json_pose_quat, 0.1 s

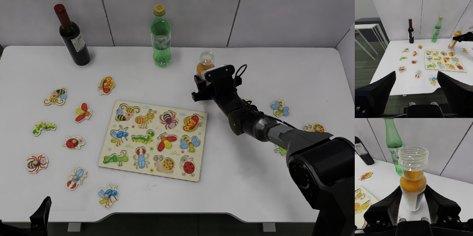R 498 -88 119, 83 37 -41, 40 -92 -1, 53. L 109 307 238, 84 -2 -54, -3 -100 -2, 99. Camera 9 -3 847, 44 0 -90, 1 -100 1
{"right": {"position": [0.498, -0.088, 0.119], "rotation": [0.114, -0.822, -0.171, -0.531], "gripper": 0.053}, "left": {"position": [0.109, 0.307, 0.238], "rotation": [0.001, -0.876, 0.020, -0.481], "gripper": 0.099}}

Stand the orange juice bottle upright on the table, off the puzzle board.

{"right": {"position": [0.531, -0.094, 0.137], "rotation": [0.111, -0.805, -0.152, -0.563], "gripper": 0.012}}
